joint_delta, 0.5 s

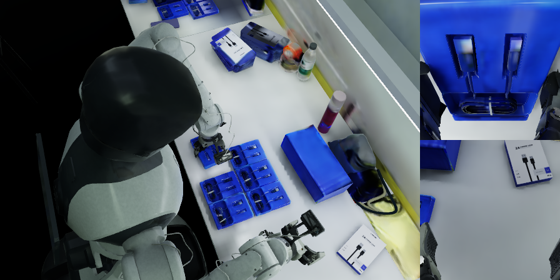R joints -89 -74 91 -127 -75 1 64, 458 -250 219, 82 10 -57, 14 -99 2, 120. L joints -2 -46 44 -99 32 -14 -40, 317 261 7, 0 0 -100, -99 -11 0, 104. Camera 56 -435 1348, 18 47 -86, 94 -35 0

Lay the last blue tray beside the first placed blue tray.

L491540448452400575420488
